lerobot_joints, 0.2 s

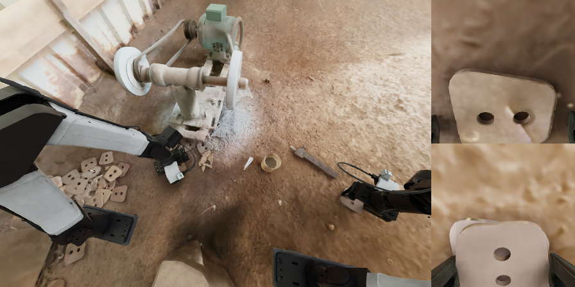R joints -45 122 54 -19 -1 -15, 225 -541 21, 4 -2 -100, -50 -86 0, 69. L joints -28 121 47 -15 1 113, 254 185 13, 1 -2 -100, -63 77 -2, 98. Camera 135 -74 601, 39 15 -91, 17 -98 -9
{"right_j1.pos": -44.9, "right_j2.pos": 122.4, "right_j3.pos": 53.5, "right_j4.pos": -19.0, "right_j5.pos": -0.7, "right_j6.pos": -14.5, "right_grip.pos": 70, "left_j1.pos": -27.5, "left_j2.pos": 120.9, "left_j3.pos": 47.5, "left_j4.pos": -15.5, "left_j5.pos": 1.0, "left_j6.pos": 113.2, "left_grip.pos": 99}

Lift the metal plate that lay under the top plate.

{"right_j1.pos": -44.9, "right_j2.pos": 122.3, "right_j3.pos": 53.0, "right_j4.pos": -18.6, "right_j5.pos": -0.7, "right_j6.pos": -14.8, "right_grip.pos": 91, "left_j1.pos": -27.9, "left_j2.pos": 121.1, "left_j3.pos": 47.0, "left_j4.pos": -15.1, "left_j5.pos": 1.5, "left_j6.pos": 112.9, "left_grip.pos": 58}
